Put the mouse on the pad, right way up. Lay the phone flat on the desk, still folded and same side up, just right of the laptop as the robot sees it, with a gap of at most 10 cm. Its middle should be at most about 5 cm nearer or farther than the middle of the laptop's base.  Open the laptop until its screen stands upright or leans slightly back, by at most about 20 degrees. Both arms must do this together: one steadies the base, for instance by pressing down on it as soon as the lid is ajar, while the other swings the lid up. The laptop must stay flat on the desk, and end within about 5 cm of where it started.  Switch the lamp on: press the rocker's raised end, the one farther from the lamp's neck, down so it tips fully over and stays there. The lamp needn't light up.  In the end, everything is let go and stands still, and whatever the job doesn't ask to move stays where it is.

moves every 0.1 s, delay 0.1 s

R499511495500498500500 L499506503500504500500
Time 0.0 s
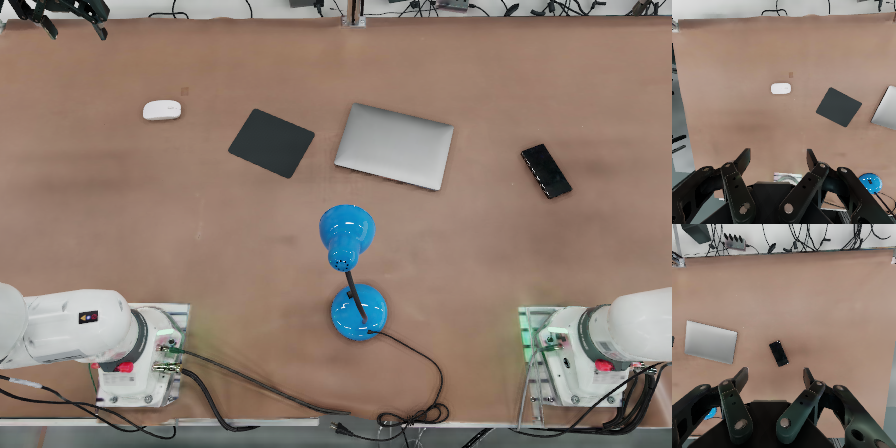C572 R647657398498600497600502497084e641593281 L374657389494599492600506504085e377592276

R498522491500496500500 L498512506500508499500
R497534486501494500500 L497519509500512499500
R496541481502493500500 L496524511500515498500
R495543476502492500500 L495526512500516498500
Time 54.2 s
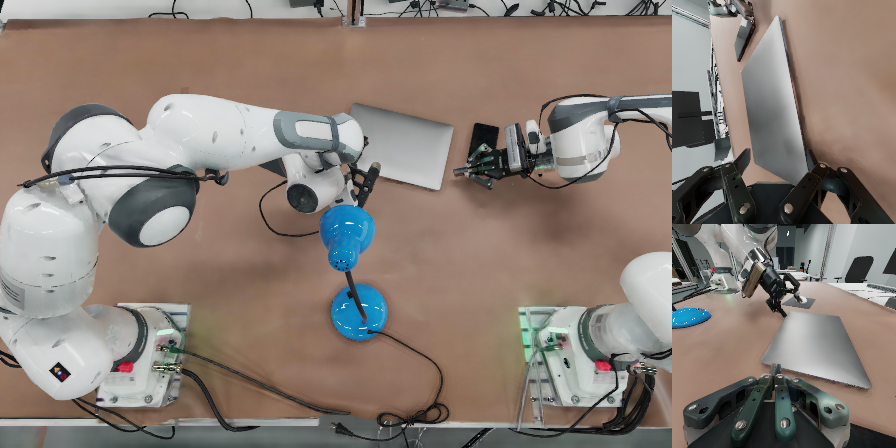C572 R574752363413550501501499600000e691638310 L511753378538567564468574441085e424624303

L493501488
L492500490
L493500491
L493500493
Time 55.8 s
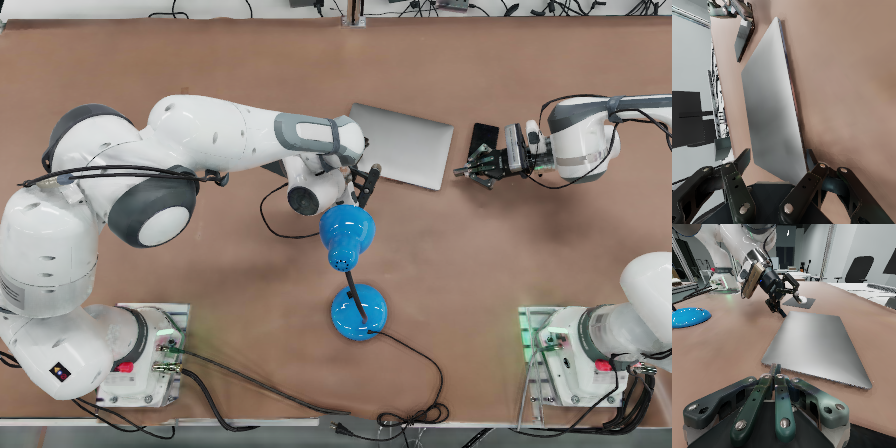C572 R574752363413550501501499600000e691638310 L511753378537567565468575442085e424624303

L497502500
L497502500
L497503500
L497503499
L497503499
L498503498
L498503498
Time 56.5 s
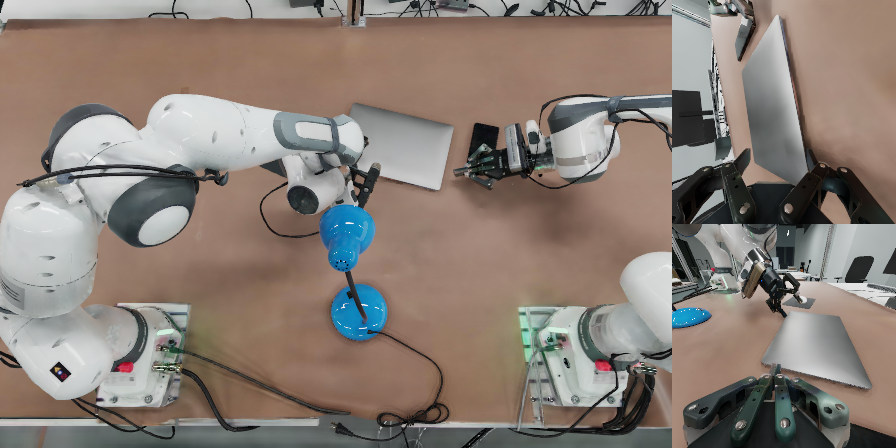C572 R574752363413550501501499600000e691638310 L511753379537566565468575442085e424624303

L498503498
L498503498
L498503498
L498503498
L498503498
L498502498
L499501498
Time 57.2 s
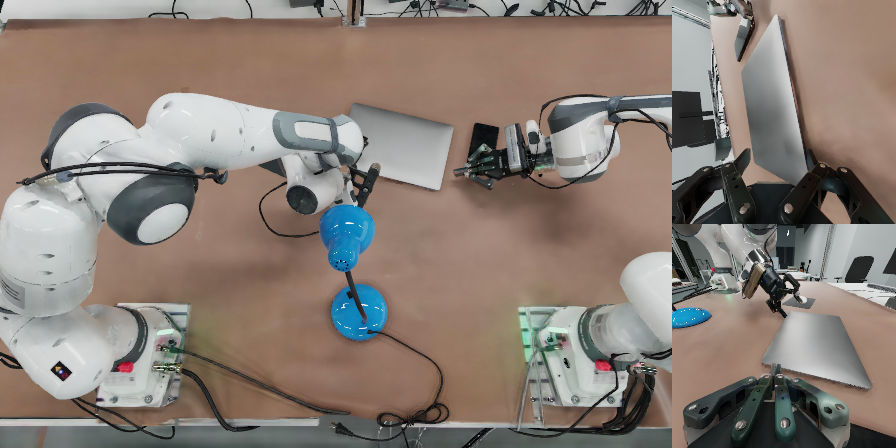C572 R574752363413550501501499600000e691638310 L511753379538566565468575442085e424624303

L499500498
L500499498
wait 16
L500497503
L501496506
L501496507
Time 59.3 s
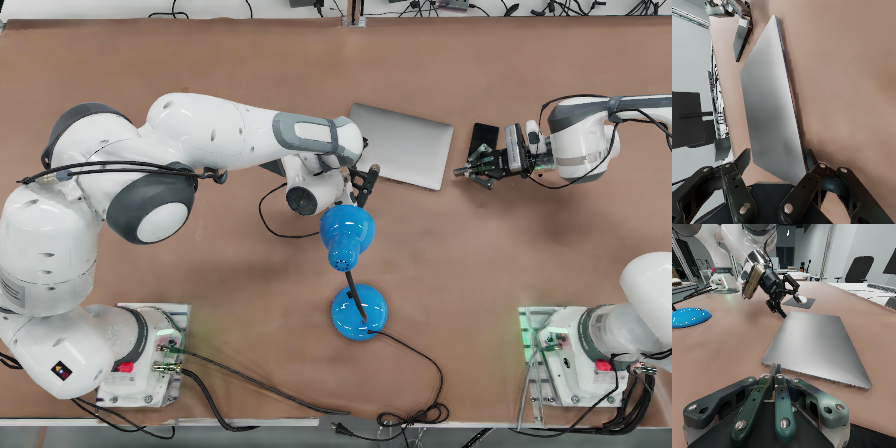C572 R574752363413550501501499600000e691638310 L511753378538566565467575442085e424624304

L501496509
L501497510
L502497512
L502496515
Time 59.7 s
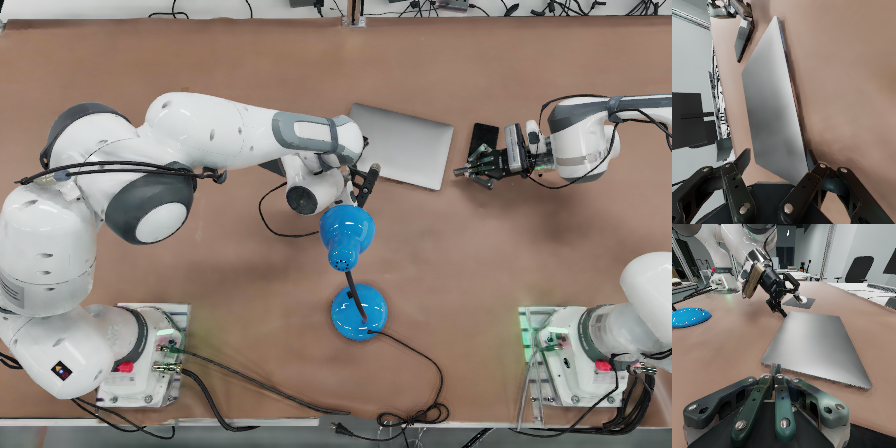C572 R574752363413550501501499600000e691638310 L511753379538566565467575443085e423623303

L502496515
L502496515
L502496515
L502496515
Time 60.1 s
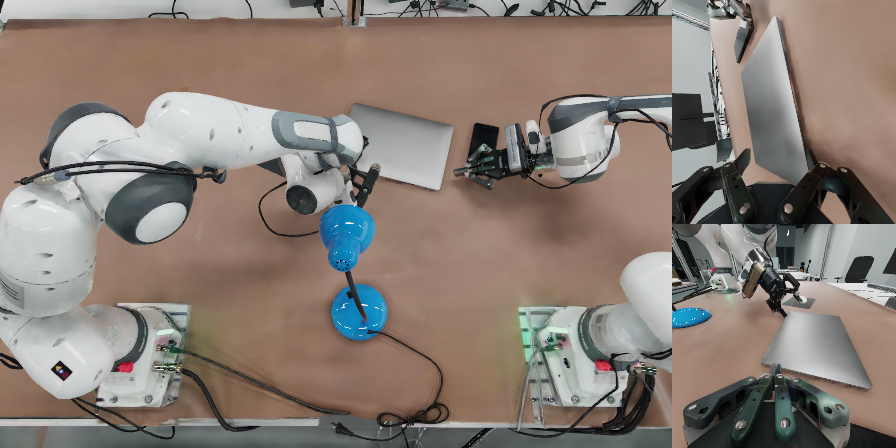C572 R574752363413550501501499600000e691638310 L511752379538566564466575443085e423623303

L502497514
L503498512
L504499509
L504501507
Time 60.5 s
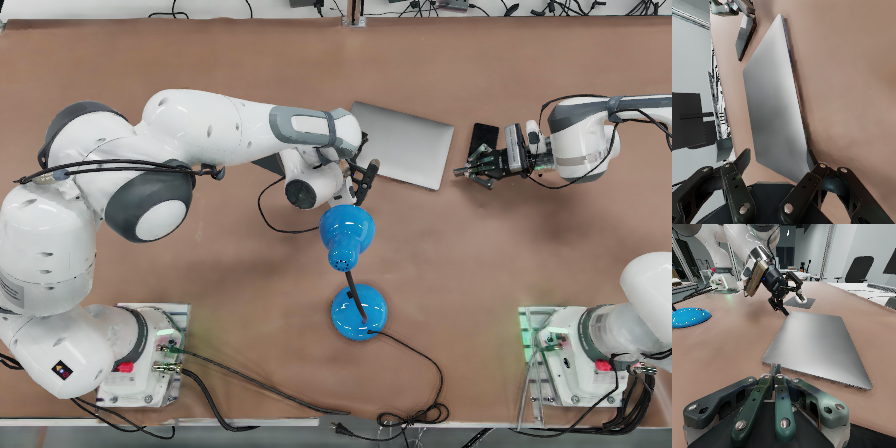C572 R574752363413550501501499600000e691638310 L511751381538567564466575442085e423623304

L504502506
L504502506
L502500498501501501500
L501499491501503502500
L501499486503505505500
L500501481504507507500
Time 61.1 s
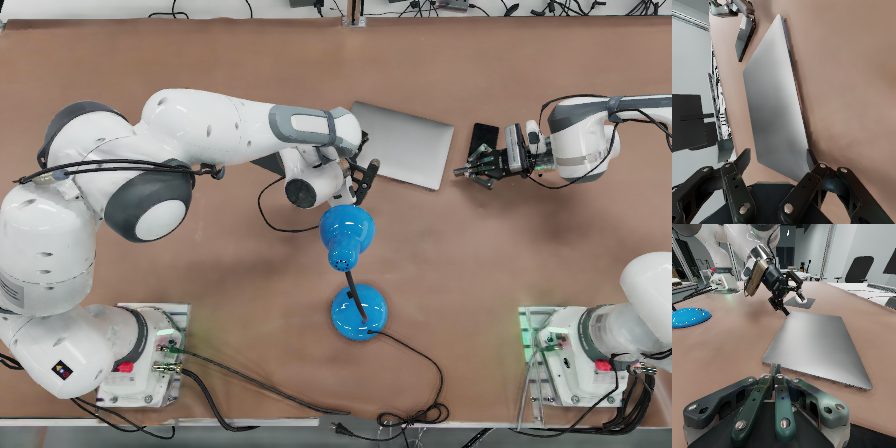C572 R574752363413550501501499600000e691638310 L511751381538567564464575444085e423623304

L500504479504508508500
L500506478504509509500
L499507482504507507500
L498507486503505506500
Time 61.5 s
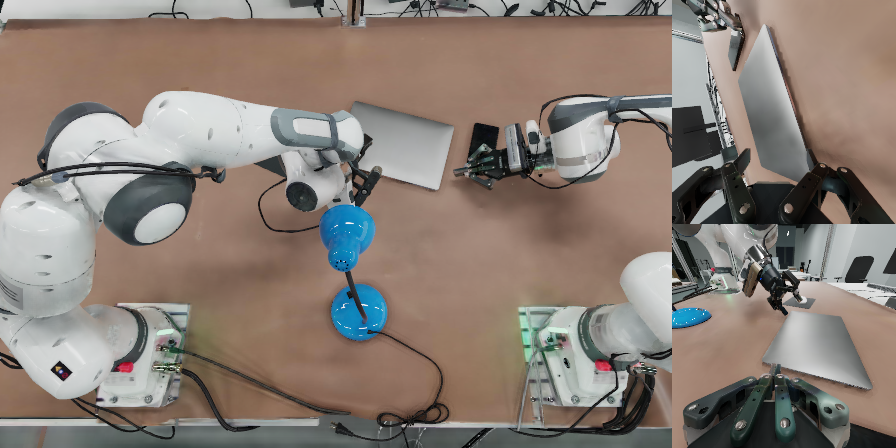C572 R574752363413550501501499600000e691638310 L512751378539567563455574450085e423623303

L497506490502503504500
L497506492502502503500
L497507493
L498508494
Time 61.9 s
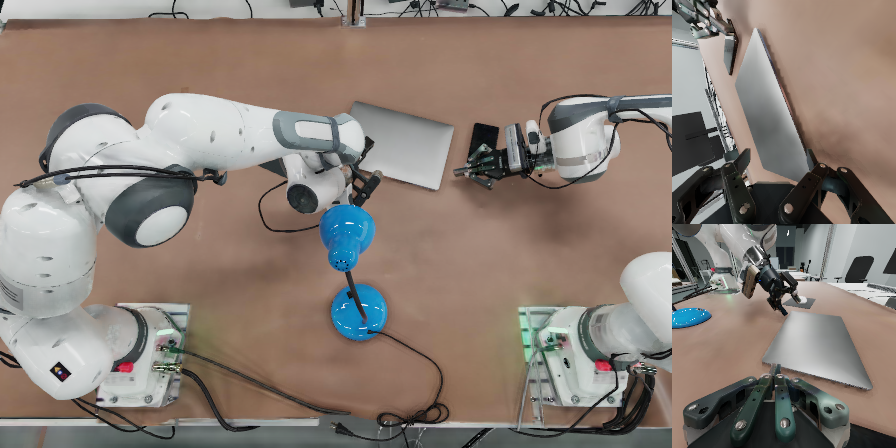C572 R574752363413550501501499600000e691638310 L512751378539567564451573453085e424623302

L498509494
L499509494
L500510494
L501511494
